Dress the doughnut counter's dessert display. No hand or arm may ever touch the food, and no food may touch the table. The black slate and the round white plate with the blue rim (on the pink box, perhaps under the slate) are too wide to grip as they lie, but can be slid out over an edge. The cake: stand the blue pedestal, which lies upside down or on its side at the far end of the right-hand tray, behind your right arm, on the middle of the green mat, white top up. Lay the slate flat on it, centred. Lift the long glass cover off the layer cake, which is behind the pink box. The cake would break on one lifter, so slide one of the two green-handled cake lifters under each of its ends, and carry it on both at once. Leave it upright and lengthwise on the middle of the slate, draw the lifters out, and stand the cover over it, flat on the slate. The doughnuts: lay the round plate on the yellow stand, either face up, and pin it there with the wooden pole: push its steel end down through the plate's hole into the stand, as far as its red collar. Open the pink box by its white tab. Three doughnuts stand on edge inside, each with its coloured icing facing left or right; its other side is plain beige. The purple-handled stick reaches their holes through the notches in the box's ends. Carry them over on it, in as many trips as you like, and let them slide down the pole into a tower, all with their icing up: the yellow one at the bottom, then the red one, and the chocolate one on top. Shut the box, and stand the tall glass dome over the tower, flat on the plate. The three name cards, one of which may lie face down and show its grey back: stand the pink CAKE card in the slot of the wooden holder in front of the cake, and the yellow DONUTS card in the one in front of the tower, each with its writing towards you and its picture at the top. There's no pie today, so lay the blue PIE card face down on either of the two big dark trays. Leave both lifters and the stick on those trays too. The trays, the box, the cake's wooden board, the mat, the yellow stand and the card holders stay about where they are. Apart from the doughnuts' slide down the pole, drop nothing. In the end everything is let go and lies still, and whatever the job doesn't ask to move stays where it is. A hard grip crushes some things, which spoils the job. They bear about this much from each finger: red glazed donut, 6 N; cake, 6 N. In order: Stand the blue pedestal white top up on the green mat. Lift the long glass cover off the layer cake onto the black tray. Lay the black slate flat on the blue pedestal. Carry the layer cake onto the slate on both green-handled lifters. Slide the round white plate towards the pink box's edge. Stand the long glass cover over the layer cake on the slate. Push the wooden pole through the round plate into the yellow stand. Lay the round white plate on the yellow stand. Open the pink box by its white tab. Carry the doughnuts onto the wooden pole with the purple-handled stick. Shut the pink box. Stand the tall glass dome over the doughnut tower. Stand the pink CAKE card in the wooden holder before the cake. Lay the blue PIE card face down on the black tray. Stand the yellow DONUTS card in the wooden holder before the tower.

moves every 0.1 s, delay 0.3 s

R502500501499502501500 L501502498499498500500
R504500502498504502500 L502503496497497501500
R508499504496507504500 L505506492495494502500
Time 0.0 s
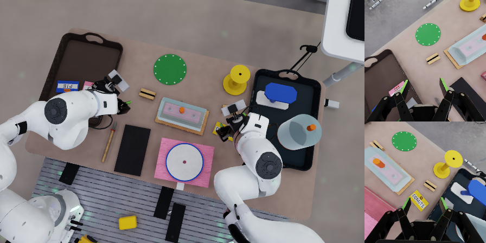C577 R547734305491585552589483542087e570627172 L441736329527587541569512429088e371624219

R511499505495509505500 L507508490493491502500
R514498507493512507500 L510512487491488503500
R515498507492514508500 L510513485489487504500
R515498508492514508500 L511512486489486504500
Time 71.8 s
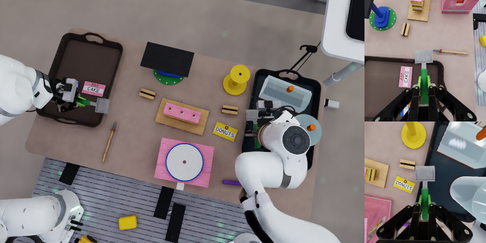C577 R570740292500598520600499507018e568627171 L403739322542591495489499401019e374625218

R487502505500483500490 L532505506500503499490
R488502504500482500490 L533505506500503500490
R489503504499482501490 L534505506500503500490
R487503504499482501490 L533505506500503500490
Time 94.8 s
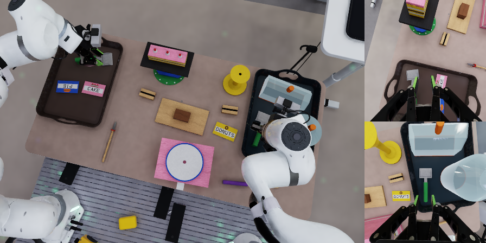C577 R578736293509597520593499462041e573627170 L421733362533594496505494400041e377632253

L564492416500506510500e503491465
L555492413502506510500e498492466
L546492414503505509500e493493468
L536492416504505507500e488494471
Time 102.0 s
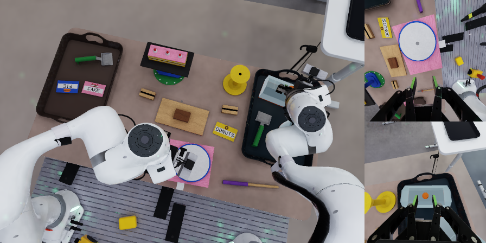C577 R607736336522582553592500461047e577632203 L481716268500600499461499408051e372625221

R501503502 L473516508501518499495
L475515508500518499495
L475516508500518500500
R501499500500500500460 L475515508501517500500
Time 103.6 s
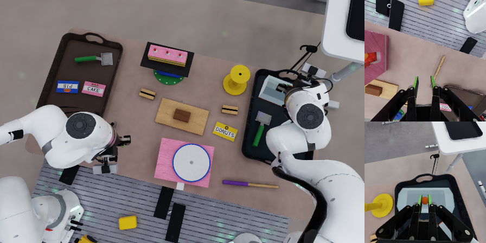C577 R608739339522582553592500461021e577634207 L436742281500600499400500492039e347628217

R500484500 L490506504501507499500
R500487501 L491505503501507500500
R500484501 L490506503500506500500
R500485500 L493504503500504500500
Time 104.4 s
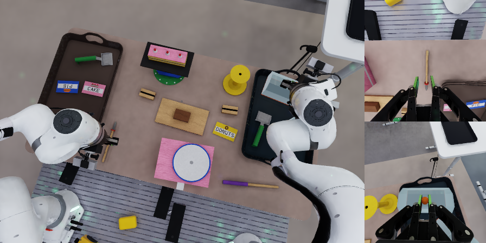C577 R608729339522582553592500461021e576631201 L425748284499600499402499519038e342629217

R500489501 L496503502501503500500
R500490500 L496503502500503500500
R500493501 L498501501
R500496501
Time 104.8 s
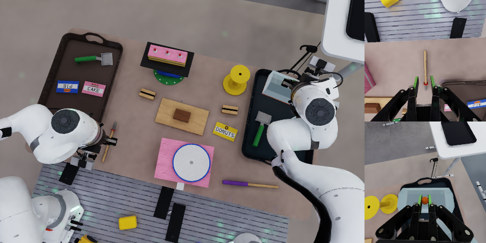C577 R608726339522582553592500461021e576631200 L424749284500600500403500523038e341630217

R500497501
R500497501
R500497501
R500497501
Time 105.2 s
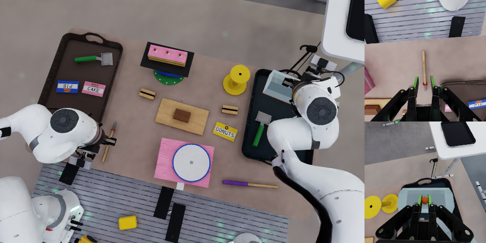C577 R608725339522582553592500461021e576631199 L423750284500600499403500525038e341630217

R500498500
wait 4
R497494501 L500503500
R494488502 L500507500
R489477503 L500513500
R486471503 L501517501
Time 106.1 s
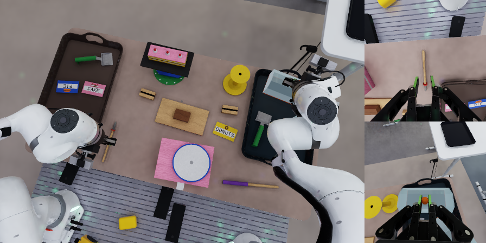C577 R608724339522582553592500462021e576631199 L423750284500600499403500525038e341630218

R489477503 L501513501
R490478503499499500490 L501511501
R489476504 L500511500
R484467505 L500514500
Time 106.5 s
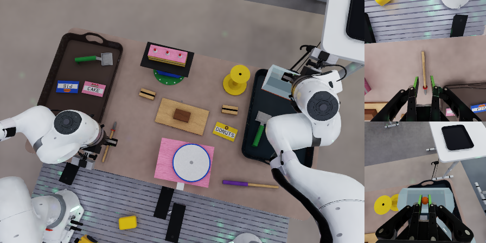C577 R603714340522582553592500462021e574630195 L423754284499600499403500525038e344629219

R489478502 L501510500
R489483503 L501506501
R484480506 L500506501
R481476506 L500507501
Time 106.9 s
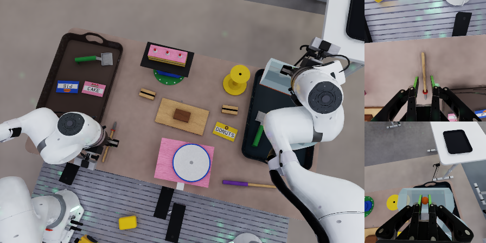C577 R599704341522582553593499463021e573629192 L423758284499600499403500525038e347628221

R479481505500499500490 L501507500
R477489507 L501504500
R469494510 L500503500
R468498511500499500490
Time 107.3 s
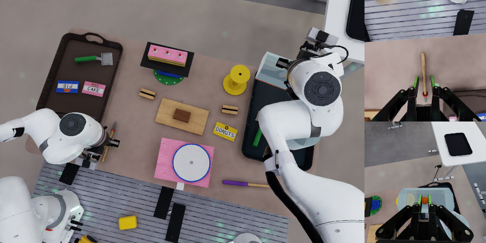C577 R591694343521582553593500463021e572629191 L423761284499600499403500525038e350627223

R470502511 L500501500500500500462
R471501511 L500500500500500500462
R469499510500499500490 L500500500500500500465
R469499510 L500501500500500500475
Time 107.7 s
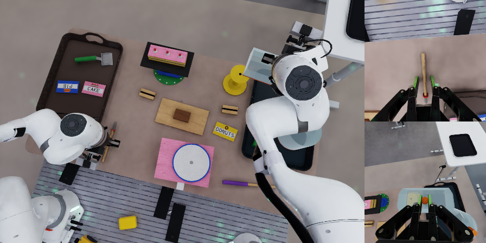C577 R579692346520582554594500465021e571629193 L423762284499600499403500525037e350627223

R470501510 L500500500500500500486
R469501511500500499490 L500500500500500500493
R468500511500499499490 L500500500500500500493
R470500511 L500500500500500500493e496501503
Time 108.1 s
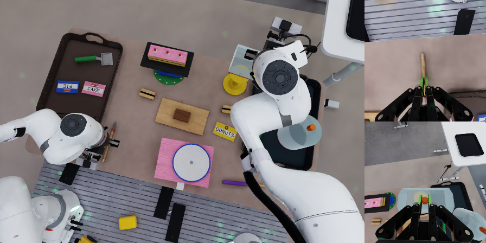C577 R565692349519582554594501467021e569630196 L423762284499600499403500525007e351627223

R470500511500499500490 L500498500e494502502
R469501511 L500496500
R469500511 L499486500
R470500510500499500490 L500478500
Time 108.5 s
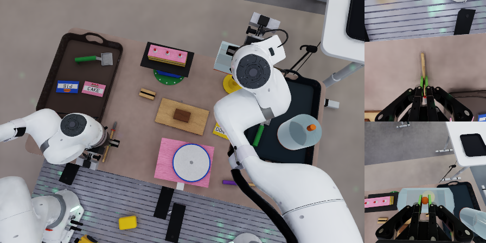C577 R552692352518582554595500468021e567631201 L424762285499600500403500525007e350627223

R469500511 L499471500
R469500511 L498470500
R468500511500500499490 L499476500
R468500511 L500482499
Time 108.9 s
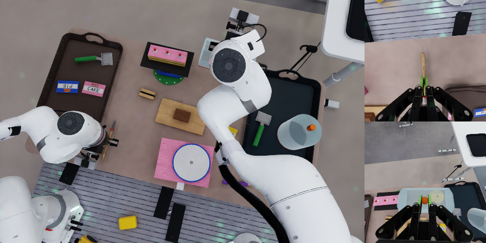C577 R538692356517582554596500470021e564634207 L424756285500600499403500525007e345628222

R469500511500499500490 L500493498
R469500511 L500497499
R469501511500499500490
R469501510
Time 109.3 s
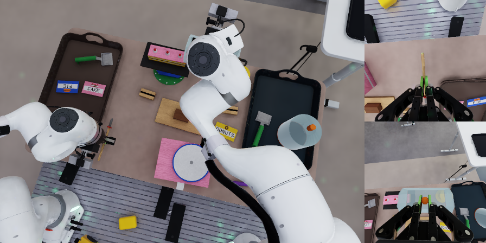C577 R524692359516582554596500471021e560637213 L424747285499600500403500525007e339631218

R468500511501499499490
R469500511
R468500511
R468500511500499500490
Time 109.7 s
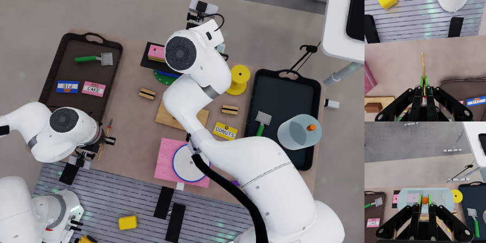C577 R511692363515582555596501474021e555642220 L424747285499600499403499525007e339631218

R468500511 Le495502503
R472500510 Le495502503
R482500507
R485502506
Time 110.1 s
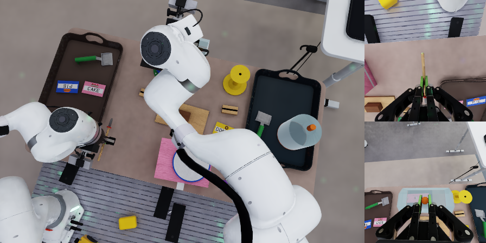C577 R497692366514582555597501475021e549649226 L424747285499600499403500525007e338631218

R487504505500499499490
R485506506
R491504504
R495504503
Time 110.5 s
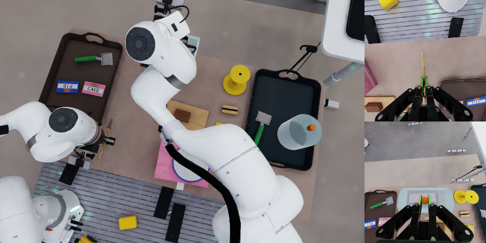C577 R489693368513582555597501476021e544655231 L424747284500600499403500525007e337631218

R496505502
R494507503
R495507503
R497503502
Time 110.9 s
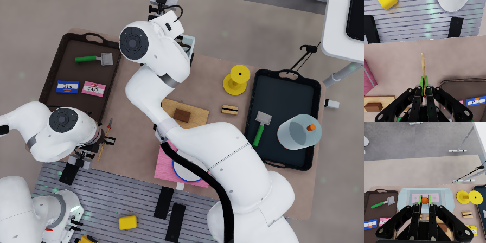C577 R486695369513583555597500476021e541659233 L423747285500600499403500525007e337631219

R498504501
R499506501
R499506502
R499503502
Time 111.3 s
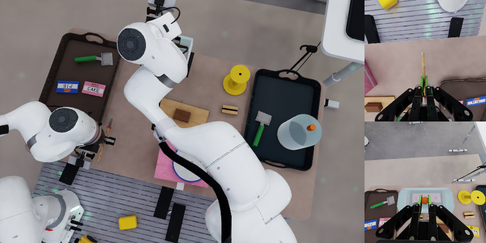C577 R484697370513583555597500476021e540660234 L423747285499600499403500525007e337631219

hold
hold
hold
R500503500
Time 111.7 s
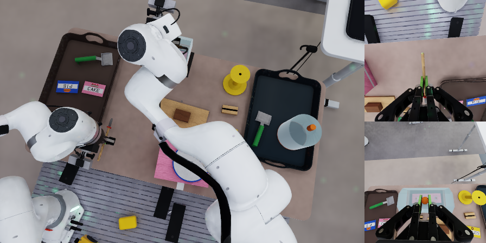C577 R484698370513583555597500476021e540660234 L423747285499600499403500525007e337631219

R500505500
R501511500
R501514499
R501518499
R501517500
